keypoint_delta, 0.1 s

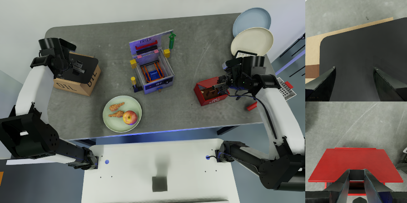R 297 636 362, -17 83 53, 95 0 31, 18. L -388 620 452, -19 78 59, 88 41 -26, 50. Camera 801, -1 92 38, 100 2 0

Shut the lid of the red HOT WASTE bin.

R509533471508501502495501498 L552505484423469528463443513
